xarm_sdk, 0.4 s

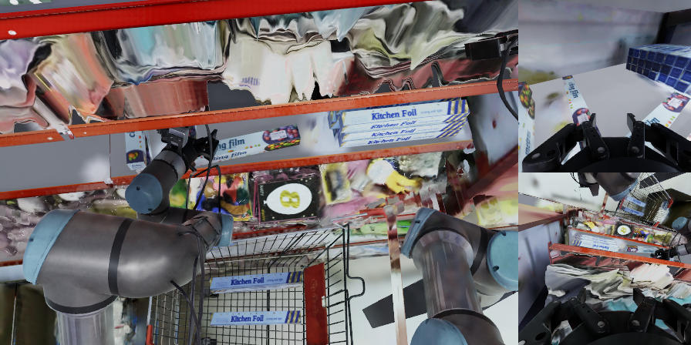R 321 -391 543, 53 -2 -85, 14 99 7, 87. L 627 41 56, 54 -64 -54, -76 -65 1, 62. Camera 58 162 1226, 32 -16 -94, -45 -89 0
right.set_servo_cartesian([321.2, -391.4, 542.8, 175.4, 31.9, 169.7])
right.set_gripper_position(848)
left.set_servo_cartesian([627.5, 41.2, 55.7, 179.5, -57.1, -49.3])
left.set_gripper_position(599)

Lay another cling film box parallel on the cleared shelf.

right.set_servo_cartesian([321.2, -391.4, 542.7, 175.4, 32.0, 169.7])
left.set_servo_cartesian([610.0, 26.1, 51.0, 179.4, -57.2, -64.7])
left.set_gripper_position(603)
